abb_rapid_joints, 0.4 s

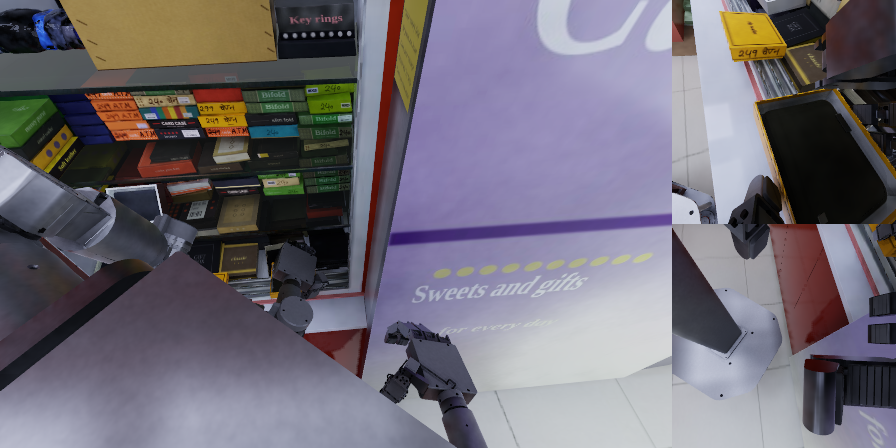R joints -104 101 -153 90 120 32 63, 287 46 167, -38 34 -86, -92 -8 38, 122, tips -60 -29 152, -101 -168 146, -76 -187 143, -6 -90 63. L joints -107 -74 -18 73 53 -86 97, 373 409 89, -25 17 -95, 59 81 -1, 93, tips -58 64 140, -88 181 129, -54 184 130, -11 105 33. Torso joints 235. Base. Head 34 49. Camera 49 36 879, 54 37 -75, 57 -82 0
T_ROB_R: MoveAbsJ [-104.0,101.3,-152.6,90.0,119.7,31.8,63.3], vmax, fine, tool0;
T_ROB_R: g_MoveTo 121.6;
T_ROB_R: Set_thumb [-59.9,-28.9,151.6];
T_ROB_R: Set_index [-101.4,-167.6,146.4];
T_ROB_R: Set_middle [-76.3,-186.9,143.1];
T_ROB_R: Set_ring [-5.7,-89.8,63.3];
T_ROB_L: MoveAbsJ [-107.3,-74.1,-18.5,73.4,52.6,-86.5,96.8], vmax, fine, tool0;
T_ROB_L: g_MoveTo 92.6;
T_ROB_L: Set_thumb [-57.6,64.1,140.2];
T_ROB_L: Set_index [-87.9,181.0,129.1];
T_ROB_L: Set_middle [-53.5,184.5,129.7];
T_ROB_L: Set_ring [-11.0,104.7,32.5];
Set_torso [234.9];
Set_base [0.0,0.0,0.0];
Set_head [34.3,48.8];

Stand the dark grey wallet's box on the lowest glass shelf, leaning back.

T_ROB_R: g_MoveTo 124.0;
T_ROB_R: Set_thumb [-59.6,-29.6,151.5];
T_ROB_R: Set_index [-101.1,-167.2,146.5];
T_ROB_R: Set_middle [-75.9,-186.3,143.2];
T_ROB_R: Set_ring [-5.6,-90.0,63.8];
T_ROB_L: MoveAbsJ [-107.3,-73.9,-18.3,73.7,52.5,-86.8,96.9], vmax, fine, tool0;
T_ROB_L: g_MoveTo 84.3;
T_ROB_L: Set_thumb [-57.9,64.0,140.4];
T_ROB_L: Set_index [-88.2,181.3,129.0];
T_ROB_L: Set_middle [-53.6,184.7,129.7];
T_ROB_L: Set_ring [-11.1,104.8,32.2];
Set_head [34.2,48.8];
